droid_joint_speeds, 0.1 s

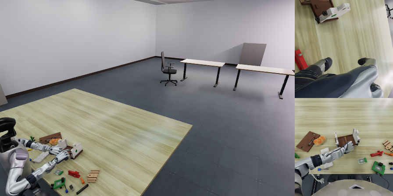R joints 38 -45 -20 -40 -35 6 -15, 243 -251 216, 73 29 -62, 68 -19 71, 42, tips -2 69 136, 0 124 134, -11 81 86, -26 81 86, -39 85 77. L joints -35 35 -67 -3 89 -2 -13, 290 0 51, 47 11 -88, 29 -96 4, 58, tips -3 63 137, -3 136 134, 12 82 88, 27 82 88, 40 86 79. Camera -206 -1270 1109, 76 50 -41, 55 -84 0

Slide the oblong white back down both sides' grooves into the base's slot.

[-0.01, 0.01, 0.00, 0.06, -0.02, -0.08, -0.10, 0.49, 0.000, 0.000, 0.000, 0.000, 0.000, 0.000, 0.000, 0.000, 0.000, 0.000, 0.000, 0.000, 0.000, 0.000, 0.000, -0.10, -0.14, -0.04, 0.23, 0.01, -0.08, 0.04, 0.32, 0.000, 0.000, 0.000, 0.000, 0.000, 0.000, 0.000, 0.000, 0.000, 0.000, 0.000, 0.000, 0.000, 0.000, 0.000]
